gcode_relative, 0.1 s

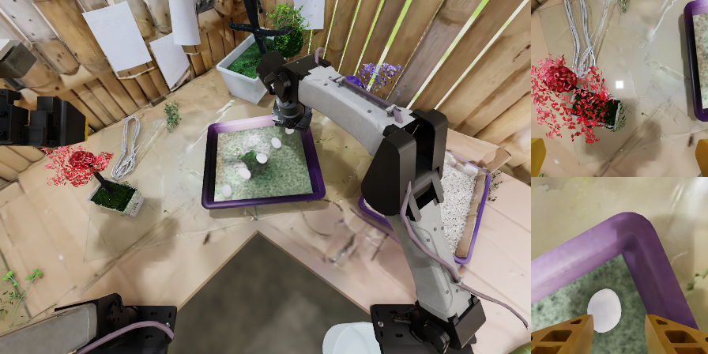R 496 -69 77, 42 -18 -89, -31 -95 5, 33. L 272 348 307, 46 -2 -89, -3 -100 1, 94. Camera 48 15 560, 49 0 -87, 0 -100 0

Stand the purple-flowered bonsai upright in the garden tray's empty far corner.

T1 G91 G1 X-11.1 Y-22.1 Z-0.3 A-0.1 B0.0 C-1.7 S31.4
